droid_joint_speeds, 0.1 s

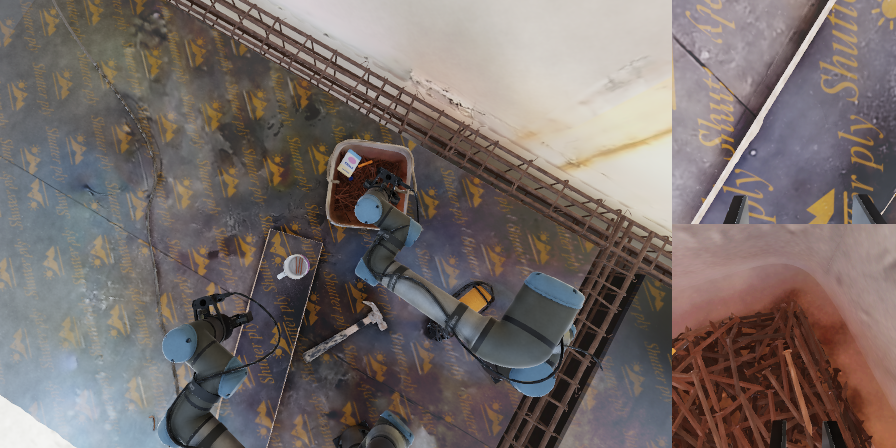R joints -66 -127 -79 -65 61 86, 748 -256 90, 18 -47 -87, -89 -46 7, 22. L joints -68 -111 -80 -87 85 35, 618 379 212, -7 -14 -99, -23 -96 15, 60. Camera 637 19 1281, 7 -4 -100, -51 -86 0

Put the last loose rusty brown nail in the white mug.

[-0.03, -0.05, 0.00, 0.05, 0.00, -0.01, 0.74, 0.00, 0.00, 0.00, 0.00, 0.00, 0.00, 0.32]
